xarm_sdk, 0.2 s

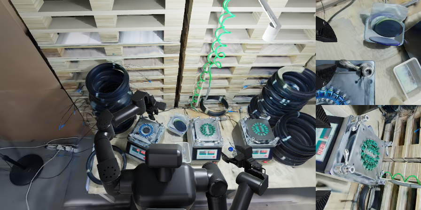R 264 -439 331, 75 31 -58, 37 -93 -2, 105. L 547 42 295, 0 -22 -98, -91 41 -9, 41. Camera -197 29 1518, 57 -1 -82, -1 -100 0
right.set_servo_cartesian([264.0, -438.6, 330.5, -178.5, -54.8, 20.7])
right.set_gripper_position(850)
left.set_servo_cartesian([547.1, 41.9, 294.5, -174.9, -11.7, -115.3])
left.set_gripper_position(329)

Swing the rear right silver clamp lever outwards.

left.set_servo_cartesian([546.1, 38.8, 272.7, -175.1, -11.7, -115.4])
left.set_gripper_position(324)
